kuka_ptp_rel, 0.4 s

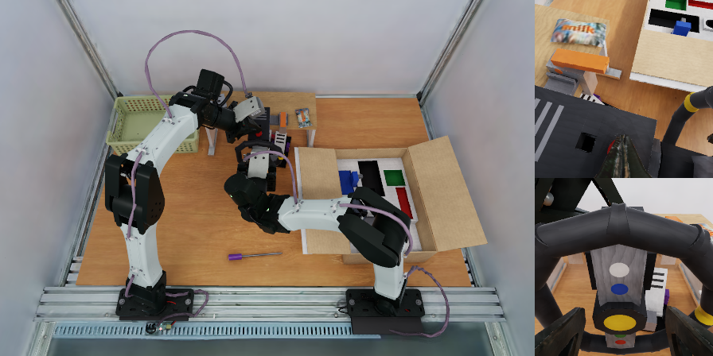R joints 62 109 65 16 62 24, 350 32 179, 97 -5 -22, -5 -100 0, 54. L joints -19 114 103 -46 42 43, 426 36 214, 16 -77 -62, -97 -23 3, 0. Camera -167 3 961, 50 0 -86, 0 -100 0

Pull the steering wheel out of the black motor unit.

R: PTP_REL {A1 -1.48, A2 1.37, A3 1.10, A4 1.24, A5 -1.41, A6 -1.32}
R: GRIP(55.2)
L: PTP_REL {A1 -0.05, A2 -0.19, A3 -2.32, A4 2.24, A5 -0.08, A6 0.01}
